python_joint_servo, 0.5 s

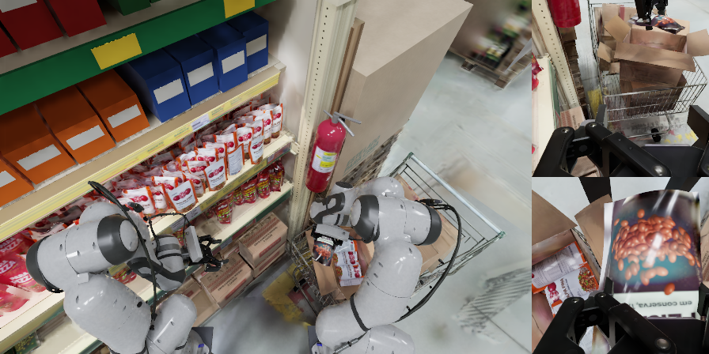R joints -20 35 14 -129 -5 140 17, 414 -288 -163, -38 13 -92, 35 94 -1, 78. L joints 51 19 -40 -160 -95 132 -6, 353 147 -53, 32 -81 -49, -93 -36 0, 88. Camera -93 -9 1133, 57 -1 -82, -1 -100 1
right.servo_j([-0.343, 0.609, 0.240, -2.249, -0.084, 2.440, 0.299])
right.gripper.move(0.078)
left.servo_j([0.892, 0.328, -0.691, -2.788, -1.655, 2.305, -0.109])
left.gripper.move(0.088)

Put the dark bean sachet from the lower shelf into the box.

right.servo_j([-0.389, 0.672, 0.182, -2.167, -0.224, 2.379, 0.083])
right.gripper.move(0.038)
left.servo_j([0.892, 0.330, -0.691, -2.785, -1.655, 2.305, -0.107])
